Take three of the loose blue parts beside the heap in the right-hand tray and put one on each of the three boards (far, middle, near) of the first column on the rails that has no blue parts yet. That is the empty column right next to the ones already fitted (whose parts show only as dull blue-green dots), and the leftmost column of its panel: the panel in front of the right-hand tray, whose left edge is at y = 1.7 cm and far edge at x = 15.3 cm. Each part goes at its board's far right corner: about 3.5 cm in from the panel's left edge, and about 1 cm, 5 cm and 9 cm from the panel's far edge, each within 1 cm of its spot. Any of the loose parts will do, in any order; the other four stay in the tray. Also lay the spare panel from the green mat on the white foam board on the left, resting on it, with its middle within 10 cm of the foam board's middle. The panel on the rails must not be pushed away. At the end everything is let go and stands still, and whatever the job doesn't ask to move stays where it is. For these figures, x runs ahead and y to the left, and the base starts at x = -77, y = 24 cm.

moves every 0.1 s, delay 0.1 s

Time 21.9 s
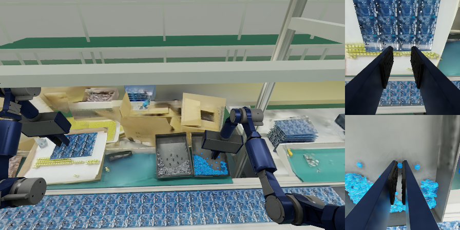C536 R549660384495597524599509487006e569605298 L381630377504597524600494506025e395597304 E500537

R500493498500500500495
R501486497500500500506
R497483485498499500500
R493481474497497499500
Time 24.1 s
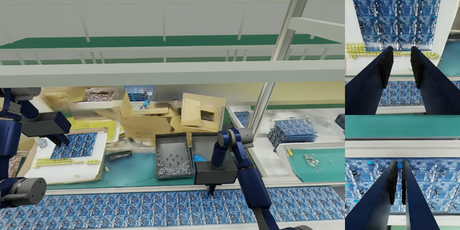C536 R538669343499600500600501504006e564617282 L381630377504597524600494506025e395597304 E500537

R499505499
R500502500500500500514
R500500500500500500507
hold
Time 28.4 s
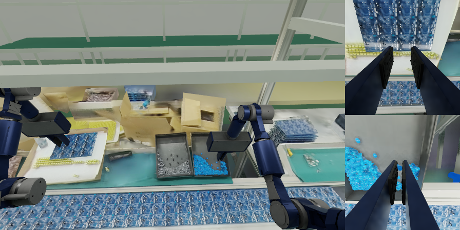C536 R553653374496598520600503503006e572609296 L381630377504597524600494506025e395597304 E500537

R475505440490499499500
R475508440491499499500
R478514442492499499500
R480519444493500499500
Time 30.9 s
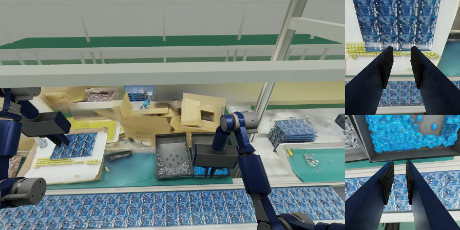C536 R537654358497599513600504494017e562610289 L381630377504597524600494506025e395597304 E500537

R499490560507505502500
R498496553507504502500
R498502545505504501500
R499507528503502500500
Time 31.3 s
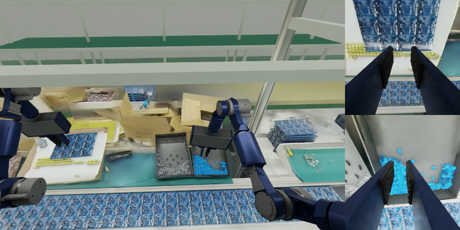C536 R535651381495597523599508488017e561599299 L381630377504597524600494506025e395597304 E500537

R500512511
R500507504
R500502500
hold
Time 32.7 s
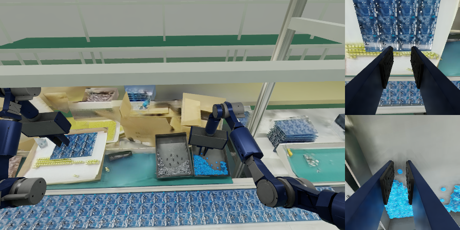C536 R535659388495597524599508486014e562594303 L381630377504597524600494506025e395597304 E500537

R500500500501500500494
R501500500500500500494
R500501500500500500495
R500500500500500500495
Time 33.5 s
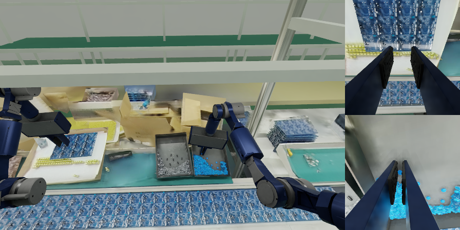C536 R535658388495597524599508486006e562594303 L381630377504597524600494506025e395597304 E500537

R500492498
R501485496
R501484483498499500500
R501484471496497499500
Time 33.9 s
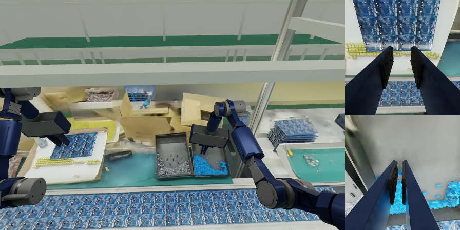C536 R537655387496597524599508485006e562596302 L381630377504597524600494506025e395597304 E500537

R501492454494495499500
R500501442492494499500
R501505439491493498500
R501508437491493498500
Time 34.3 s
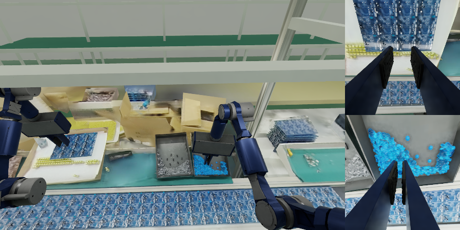C536 R538652366497599514600504493006e561605294 L381630377504597524600494506025e395597304 E500537

R501511438493495498500
R501513438494496499500
R501515441495496499500
R501516446496496499500
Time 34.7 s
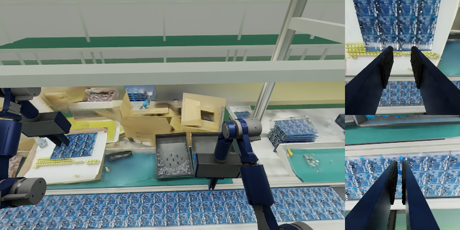C536 R538657339498600504600502500006e562616282 L381630377504597524600494506025e395597304 E500537

R501521465497498499500
R501524483
R500522493
R500519498
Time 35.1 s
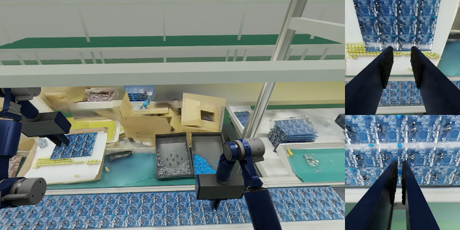C536 R539665326499600500600501503006e564624272 L381630377504597524600494506025e395597304 E500537

R500513500
R500508500
R500504500500500500514
R500501499500500500507
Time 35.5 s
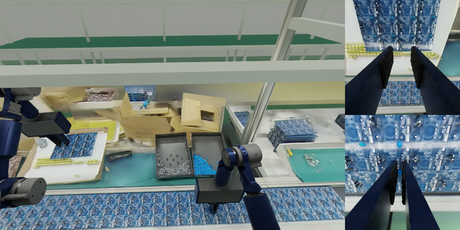C536 R539670326500600500600500503010e565625269 L381630377504597524600494506025e395597304 E500537

hold
hold
hold
hold
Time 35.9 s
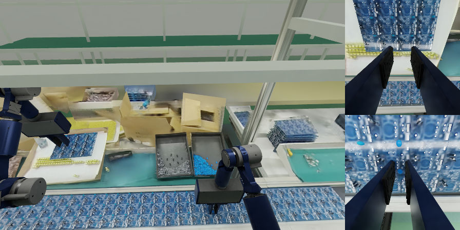C536 R539671326500600500600500503014e565625269 L381630377504597524600494506025e395597304 E500537

R500492500
R500483500
R500468503500500500511
R500455504500500500511
R499464504500499500509
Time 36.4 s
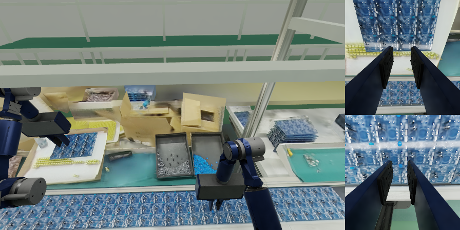C536 R539658327500600500600500503024e564622274 L381630377504597524600494506025e395597304 E500537

R499476503500499500506
R500488501
R500497501
hold
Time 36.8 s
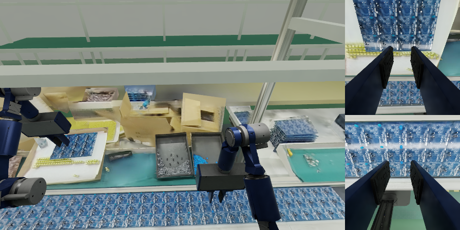C536 R538652328500600500600500504029e562619278 L381630377504597524600494506025e395597304 E500537

hold
hold
hold
hold
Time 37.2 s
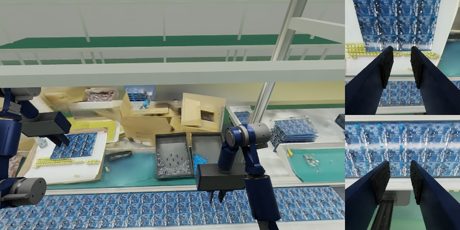C536 R538652328500600500600500504029e562619278 L381630377504597524600494506025e395597304 E500537

hold
hold
hold
hold
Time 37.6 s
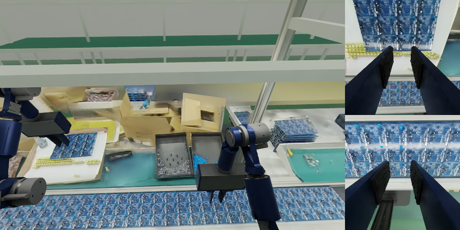C536 R538652328500600500600500504029e562619278 L381630377504597524600494506025e395597304 E500537

hold
hold
hold
hold
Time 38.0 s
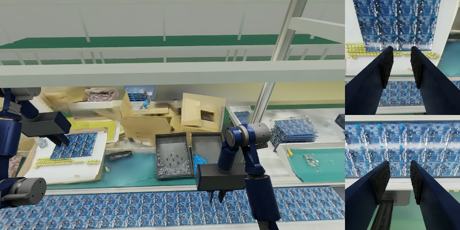C536 R538652328500600500600500504029e562619278 L381630377504597524600494506025e395597304 E500537

done
